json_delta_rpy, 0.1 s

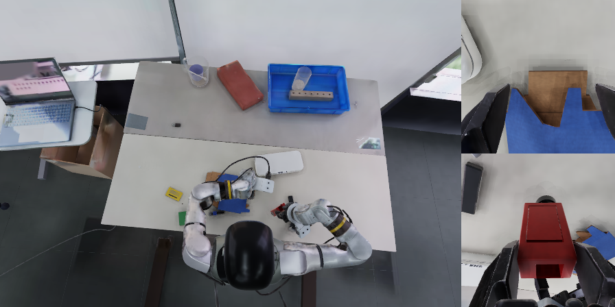R 163 -147 105, 20 30 -93, -57 81 14, 40. L 250 -49 32, -2 -22 -97, -99 16 -2, 67. Camera 43 50 1084, 32 0 -95, 3 -100 1

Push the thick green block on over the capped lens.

{"right": {"grip": 0.00}, "left": {"position": {"x": -4.0, "y": 8.8, "z": 4.8}, "rotation": {"roll": -0.2, "pitch": 0.3, "yaw": -2.2}, "grip": 0.84}}
